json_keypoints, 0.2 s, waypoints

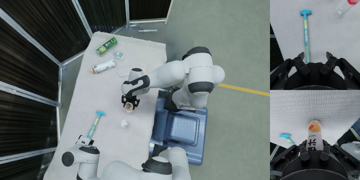R 388 -46 115, -1 66 -75, -100 -1 0, 57. L 573 292 160, -1 -10 -100, -99 12 0, 85. Camera 304 94 1304, 6 -23 -97, -96 -28 0
{"right": {"points": [389.3, -126.1, 204.7, 426.6, -46.1, 114.8, 350.0, -46.7, 115.2]}, "left": {"points": [574.6, 303.6, 279.7, 521.2, 298.4, 160.3, 625.4, 286.0, 160.3]}}

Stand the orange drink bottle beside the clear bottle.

{"right": {"points": [389.7, -125.7, 210.1, 440.6, -45.8, 119.7, 336.0, -47.0, 120.3]}, "left": {"points": [574.0, 303.0, 280.5, 520.8, 297.5, 161.1, 624.4, 285.2, 161.1]}}
